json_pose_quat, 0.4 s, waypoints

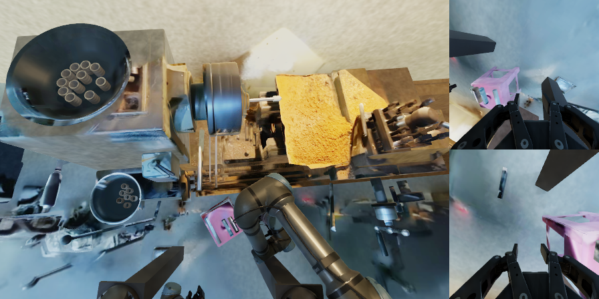R 281 -295 278, 4 3 -100, -45 89 1, 54. L -101 113 422, 31 -2 -95, -50 85 -18, 54. Camera 343 -60 1646, 27 2 -96, 1 -100 -1
{"right": {"position": [0.281, -0.295, 0.278], "rotation": [0.020, -0.229, 0.973, 0.009], "gripper": 0.054}, "left": {"position": [-0.101, 0.113, 0.422], "rotation": [0.146, -0.272, 0.950, -0.054], "gripper": 0.054}}

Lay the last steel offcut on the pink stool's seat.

{"right": {"position": [0.296, -0.346, 0.146], "rotation": [0.067, -0.205, 0.976, 0.040]}, "left": {"rotation": [0.147, -0.272, 0.950, -0.053]}}
